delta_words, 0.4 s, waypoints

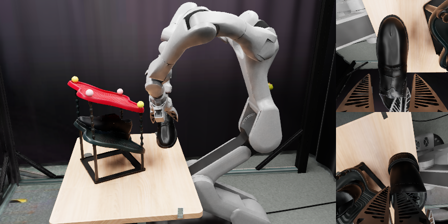R -47 588 1587, -12 96 -26, 99 8 -15, 9. L -14 592 1509, 13 76 64, -99 11 8, 109. Camera 816, 0 34 94, 100 0 0

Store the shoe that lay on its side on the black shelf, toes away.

R left 11 away 24 cw 12 tipleft 1 close 9 L right 5 up 32 near 42 tipaway 0 open 2
